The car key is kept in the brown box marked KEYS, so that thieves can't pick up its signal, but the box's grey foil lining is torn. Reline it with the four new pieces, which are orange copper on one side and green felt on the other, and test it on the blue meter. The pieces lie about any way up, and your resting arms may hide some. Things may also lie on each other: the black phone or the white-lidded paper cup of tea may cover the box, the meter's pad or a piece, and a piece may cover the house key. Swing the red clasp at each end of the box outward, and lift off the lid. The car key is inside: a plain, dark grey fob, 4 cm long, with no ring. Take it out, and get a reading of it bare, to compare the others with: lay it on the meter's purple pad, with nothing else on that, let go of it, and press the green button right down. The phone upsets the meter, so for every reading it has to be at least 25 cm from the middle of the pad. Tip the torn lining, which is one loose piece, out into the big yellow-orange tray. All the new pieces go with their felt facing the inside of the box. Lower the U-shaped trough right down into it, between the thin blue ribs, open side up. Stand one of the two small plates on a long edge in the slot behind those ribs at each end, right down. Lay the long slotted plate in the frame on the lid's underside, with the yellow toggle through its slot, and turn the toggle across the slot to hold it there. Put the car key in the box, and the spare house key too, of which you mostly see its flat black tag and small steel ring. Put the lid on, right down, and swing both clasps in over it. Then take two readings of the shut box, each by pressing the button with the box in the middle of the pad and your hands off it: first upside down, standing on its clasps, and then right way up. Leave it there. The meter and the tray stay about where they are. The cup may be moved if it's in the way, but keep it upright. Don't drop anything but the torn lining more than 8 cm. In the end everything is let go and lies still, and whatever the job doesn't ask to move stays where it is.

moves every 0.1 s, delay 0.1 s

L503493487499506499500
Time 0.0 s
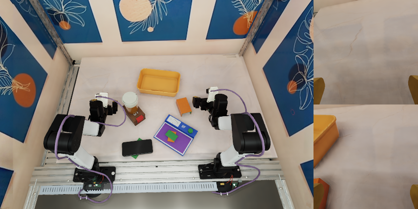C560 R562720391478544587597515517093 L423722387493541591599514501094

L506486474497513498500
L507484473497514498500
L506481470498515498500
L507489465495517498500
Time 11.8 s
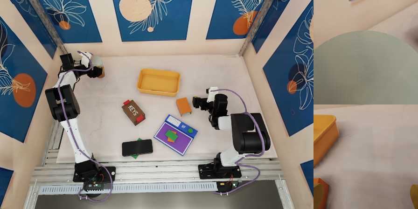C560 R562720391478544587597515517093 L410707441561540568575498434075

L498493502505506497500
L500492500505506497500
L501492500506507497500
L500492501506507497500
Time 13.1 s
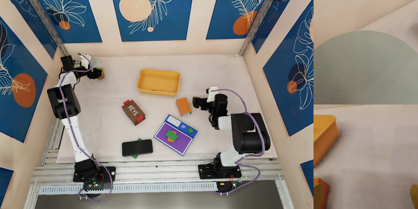C560 R562720391478544587597515517093 L408713442563540567574496433075

L502484501506505499500
L503490500504504499500
L503494500502502500500
L502500499
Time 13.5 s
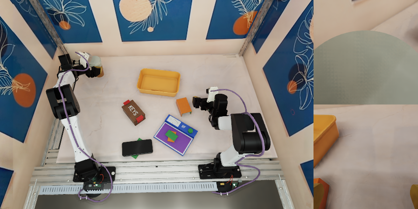C560 R562720391478544587597515517093 L408709443566536566571499430075

L501502500
L501502500
L501502500
L501502500
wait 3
L501502500
hold
L500510500
L499516500
L499521500
L499526499
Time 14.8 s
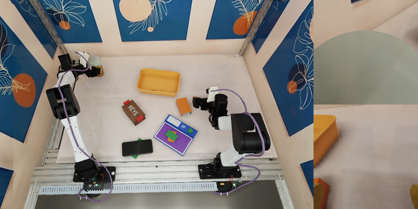C560 R562720391478544587597515517093 L408708443566535567571500430075

L499528499
L500527499
L500525499
L500521499
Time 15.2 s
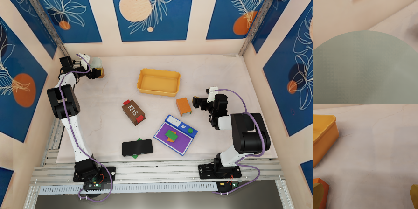C560 R562720391478544587597515517093 L408713443566535567571500430075

L499521499
L499522499
L500521499
L500519498
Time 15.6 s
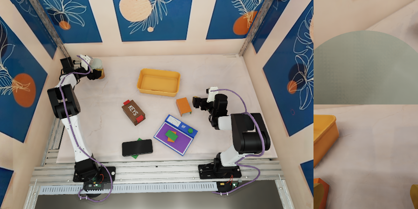C560 R562720391478544587597515517093 L408715443566534567571500430075

L500517498
L500515498498499499519
L500514498498499499519
L500516497497499499511
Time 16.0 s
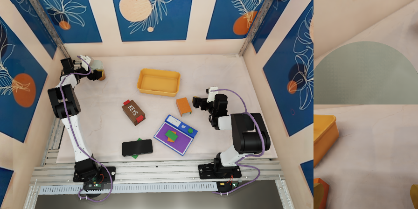C560 R562720391478544587597515517093 L408715444566533568571503430087

L501519495494499498500
L501520494492499497500
L501518494493499498500
L501515495493499498500
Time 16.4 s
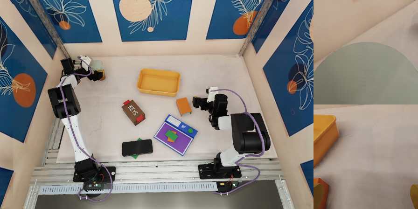C560 R562720391478544587597515517093 L408715444566532568571504430093

L501514496494499498500
L500510498495499498500
L500510498496499499500
L500508498496500499500
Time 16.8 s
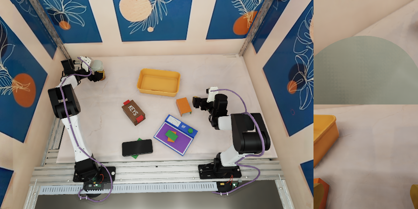C560 R562720391478544587597515517093 L408717443566533567571501430093

L500506499
L499502500
L499498501
L499495503
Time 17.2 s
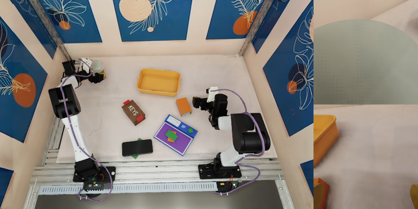C560 R562720391478544587597515517093 L409720442566536566571497430093

L499493503503500502500
L499493503503500501500
L498494503
L499494503
L499494503
L499494503
L499495502
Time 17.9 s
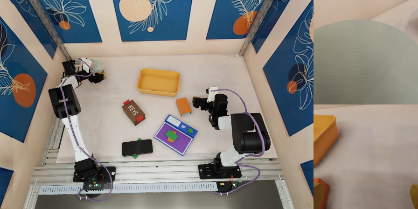C560 R562720391478544587597515517093 L409720442566535566571497430093

L499496502
L500497501
L500498501
L500498501
hold
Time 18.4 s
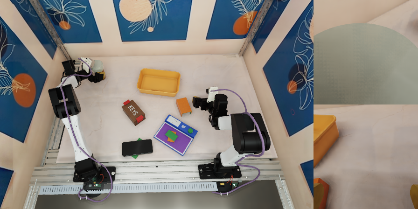C560 R562720391478544587597515517093 L408719442566535566571498430093

hold
hold
hold
hold
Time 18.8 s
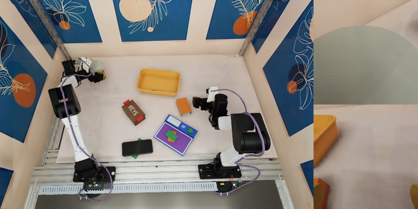C560 R562720391478544587597515517093 L408719443566535566571499430093

L494490485500502500500
L488479471500505501500
L478475458500505502500
L470468450499504504500
L480463435499507507500
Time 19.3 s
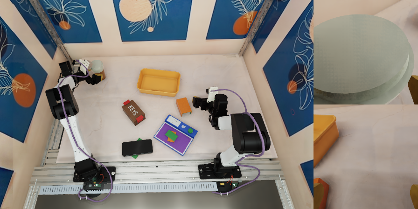C560 R562720391478544587597515517093 L404718437567536565570500429093

L496465422498511509500
L513475408494514513500
L521483402491515516500
L522491403489513517500
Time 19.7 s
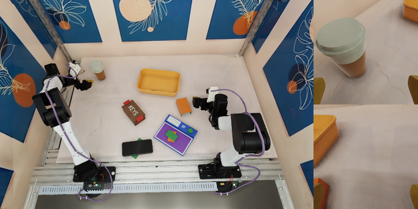C560 R562720391478544587597515517093 L399708418565544561565510424093

L520496406488511518500
L523501409487508517500
L527504410485507517500
L533506411484506516500
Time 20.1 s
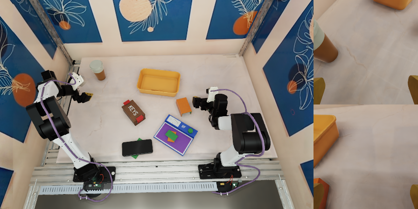C560 R562720391478544587597515517093 L405705390559562551554517417093

L538508413484506516500
L544512415483507515500
L547515416483508515500
L547518420481503514500
